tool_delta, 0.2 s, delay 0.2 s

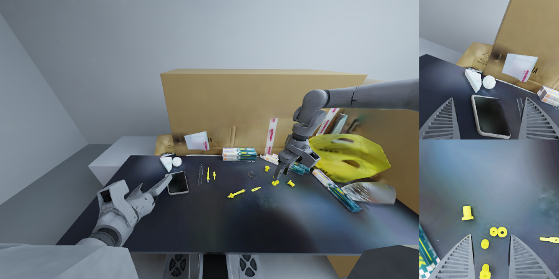R 387 515 436, 1 100 1, -90 2 -44, 65. L -221 426 324, 4 39 92, 93 -34 11, 119. Base. Camera 578, 0 55 83, 100 -1 0

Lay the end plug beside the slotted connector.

R549452507498503492501 L500500500500500500499 B500500500
